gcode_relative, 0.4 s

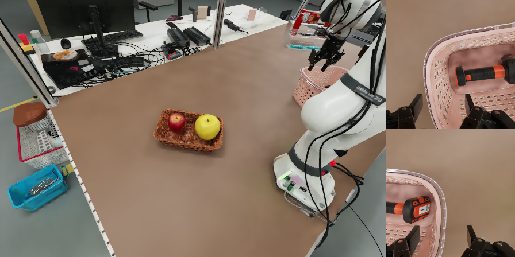R 119 -197 229, 0 2 -100, -40 -91 -2, 69. L 244 49 210, 2 0 -100, -61 -79 -1, 65. Camera 2 1096 671, 48 -46 -75, -63 -77 8

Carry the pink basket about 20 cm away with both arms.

T1 G91 G1 X-8.1 Y7.2 Z-10.5 A-1.1 B-0.2 C-1.8 S65.1
T2 G91 G1 X4.7 Y8.9 Z-1.2 A0.2 B0.2 C3.9 S64.7
